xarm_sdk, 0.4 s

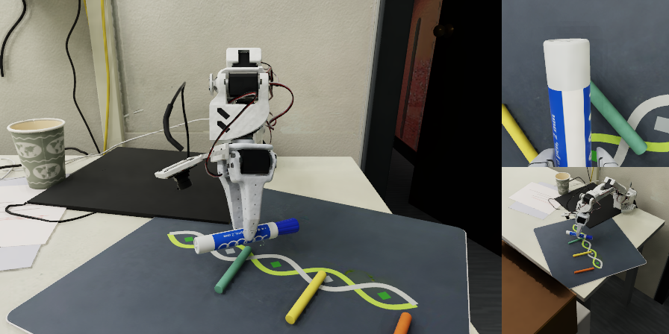R 324 66 58, 39 9 -92, -74 -56 -37, 16. Camera 679 135 265, -92 -17 -36, -18 98 1
arm.set_servo_cartesian([323.5, 65.7, 57.7, -157.9, -8.5, -56.6])
arm.set_gripper_position(120)

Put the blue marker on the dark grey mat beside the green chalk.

arm.set_servo_cartesian([319.2, 6.2, 53.9, -161.9, -10.4, -56.2])
arm.set_gripper_position(0)
